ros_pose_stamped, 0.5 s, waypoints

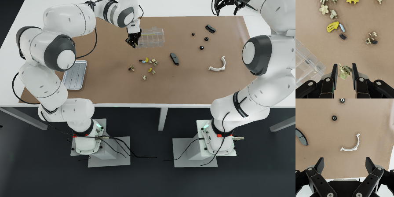R 520 -410 337, -6 -6 -100, -3 -100 6, 87. L 488 106 149, -1 -1 -100, -82 58 1, 28. Camera -302 3 987, 43 2 -90, 1 -100 -2
right_pose: {position: {x: 0.5198, y: -0.4097, z: 0.3371}, orientation: {x: 0.999, y: -0.017, z: -0.032, w: 0.030}}
right_gripper: {position: 0.0869}
left_pose: {position: {x: 0.4877, y: 0.1065, z: 0.1492}, orientation: {x: 0.461, y: -0.887, z: 0.000, w: 0.008}}
left_gripper: {position: 0.0277}

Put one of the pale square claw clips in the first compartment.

right_gripper: {position: 0.0876}
left_pose: {position: {x: 0.5960, y: 0.1169, z: 0.1219}, orientation: {x: 0.133, y: -0.991, z: -0.002, w: 0.001}}
left_gripper: {position: 0.0000}
